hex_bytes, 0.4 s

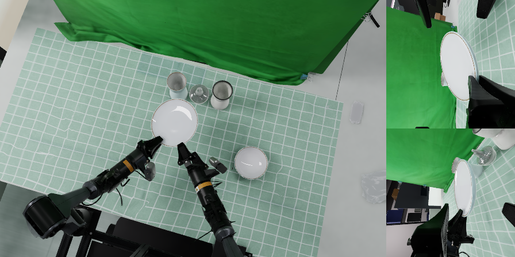R -15 1106 133, -36 33 87, 39 90 -18, 99. L -121 1149 174, 71 28 65, -4 93 -35, 10. Camera 1299, 0 98 19, 100 0 0

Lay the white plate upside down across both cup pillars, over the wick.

8037F48027FE80680A0078037FE7FE800800800FFF
